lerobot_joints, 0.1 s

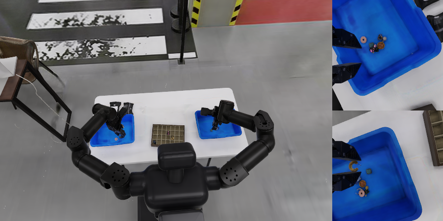R joints -98 -58 120 -102 -36 51 43, 437 -345 110, 1 0 -100, 95 -30 1, 24. L joints -78 55 -85 -87 95 80 14, 422 334 105, 0 0 -100, -47 -88 0, 32. Camera -160 44 1437, 50 -3 -87, -7 -100 0
{"right_j1.pos": -98.0, "right_j2.pos": -58.4, "right_j3.pos": 120.0, "right_j4.pos": -101.8, "right_j5.pos": -36.3, "right_j6.pos": 51.0, "right_j7.pos": 42.8, "right_grip.pos": 23, "left_j1.pos": -77.7, "left_j2.pos": 55.4, "left_j3.pos": -84.7, "left_j4.pos": -86.6, "left_j5.pos": 95.3, "left_j6.pos": 79.6, "left_j7.pos": 14.2, "left_grip.pos": 30}

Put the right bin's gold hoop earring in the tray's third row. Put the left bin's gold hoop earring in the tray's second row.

{"right_j1.pos": -98.0, "right_j2.pos": -58.4, "right_j3.pos": 120.0, "right_j4.pos": -101.8, "right_j5.pos": -36.3, "right_j6.pos": 51.0, "right_j7.pos": 42.8, "right_grip.pos": 15, "left_j1.pos": -77.4, "left_j2.pos": 58.2, "left_j3.pos": -88.6, "left_j4.pos": -86.4, "left_j5.pos": 78.4, "left_j6.pos": 75.6, "left_j7.pos": -3.1, "left_grip.pos": 31}
